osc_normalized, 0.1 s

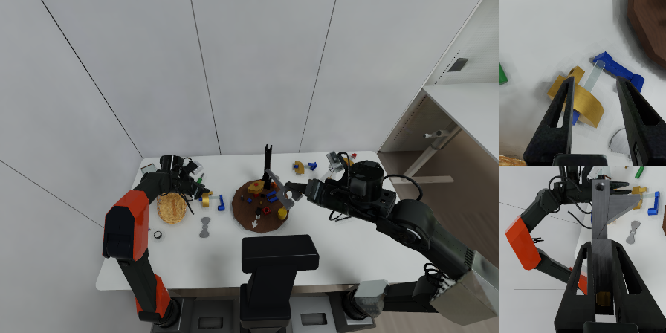R 221 -83 366, 55 77 -34, 25 -54 -81, 14. L 394 203 100, 36 -54 -76, -70 -69 16, 32. Camera -75 21 831, 62 0 -79, -3 -100 -2

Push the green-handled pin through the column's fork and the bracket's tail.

[-0.003, 0.000, -0.005, 0.042, -0.022, -0.100, 1.00, 0.047, 0.055, -0.025, 0.047, 0.019, 0.088, 0.28]
